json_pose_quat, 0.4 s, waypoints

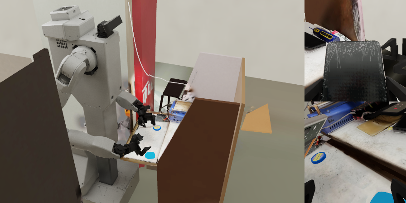R 379 -99 100, 49 85 -20, 80 -53 -30, 89. L 354 40 131, 70 -71 -8, -70 -70 16, 73. Camera 912 -1376 1370, -29 77 -56, 93 36 0
{"right": {"position": [0.379, -0.099, 0.100], "rotation": [0.397, -0.722, -0.280, -0.493], "gripper": 0.089}, "left": {"position": [0.354, 0.040, 0.131], "rotation": [0.310, 0.698, -0.230, 0.603], "gripper": 0.073}}

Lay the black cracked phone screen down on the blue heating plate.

{"right": {"position": [0.376, -0.028, 0.146], "rotation": [0.563, -0.617, -0.265, -0.483], "gripper": 0.090}, "left": {"position": [0.356, 0.082, 0.197], "rotation": [0.406, 0.575, -0.128, 0.699], "gripper": 0.056}}
